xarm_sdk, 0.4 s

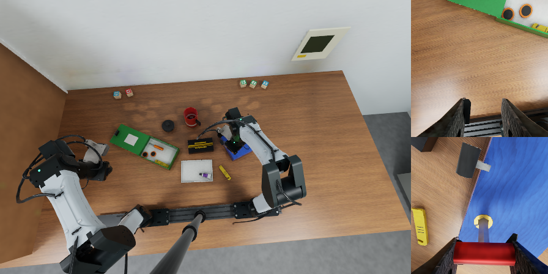R 287 -181 89, -4 -1 -100, 65 -76 -1, 47. L 200 362 214, 20 -3 -98, -20 -98 -1, 35. Camera 55 -27 896, 34 -2 -94, -8 -100 -1
right.set_servo_cartesian([286.7, -181.4, 88.7, -179.2, 2.1, 40.3])
right.set_gripper_position(386)
left.set_servo_cartesian([200.4, 361.8, 214.4, -179.6, -11.4, -11.4])
left.set_gripper_position(288)

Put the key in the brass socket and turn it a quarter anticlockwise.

right.set_servo_cartesian([284.8, -178.9, 88.6, -179.9, 2.3, 63.7])
right.set_gripper_position(300)
left.set_servo_cartesian([200.5, 361.7, 214.4, -179.6, -11.5, -11.5])
left.set_gripper_position(296)
